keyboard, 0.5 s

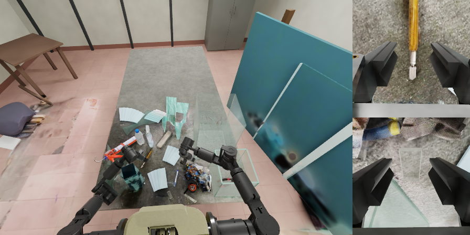R 71 1228 593, 14 94 30, -91 0 42, 44. L -301 1201 578, 12 96 25, 91 -1 -41, 42. Camera 1268, -2 76 65, 100 2 0

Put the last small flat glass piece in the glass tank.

R> d2 f19 w6 x28 L> z2
